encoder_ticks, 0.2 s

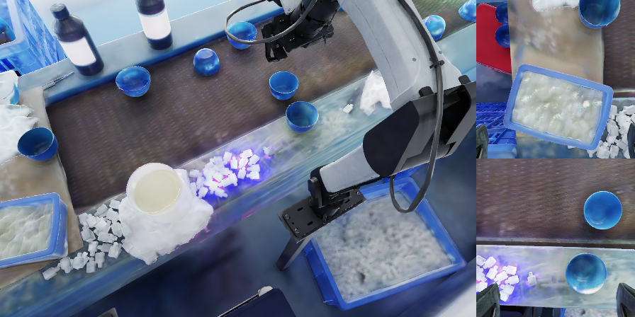R joints -10 75 89 -80 -6 -11, 269 -341 271, 41 2 -91, 3 -100 -1, 81. L joints 7 81 95 -79 4 9, 303 337 278, 42 -1 -91, -4 -100 0, 98. Camera -121 -4 712, 42 -24 -87, -50 -87 0
1930,2897,3056,1134,1982,1925,81,2130,2974,3129,1145,2091,2148,98

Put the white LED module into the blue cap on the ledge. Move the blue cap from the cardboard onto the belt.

1986,2860,2887,1198,2010,1922,62,2053,3087,3093,1284,2060,2078,98
